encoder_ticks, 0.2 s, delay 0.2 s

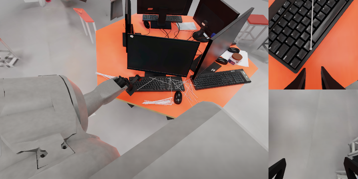R joints 6 -8 -1 97 0 -41 0, 594 -289 151, 78 -8 -63, 0 -99 13, 89. L joints -29 24 20 -98 18 46 11, 365 532 67, 50 9 -86, 11 -99 -4, 23. Torso joints -158. Base. Head 58 58. Camera 80 82 875, 30 47 -83, 84 -54 0
2114,1958,2041,3157,2044,1583,2047,89,1720,2324,2275,931,2256,2574,2178,23,-158,0,0,2048,2713,2702

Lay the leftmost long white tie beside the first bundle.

2114,1958,2041,3157,2044,1583,2047,89,1732,2336,2257,951,2271,2563,2164,24,-158,0,0,2048,2713,2702
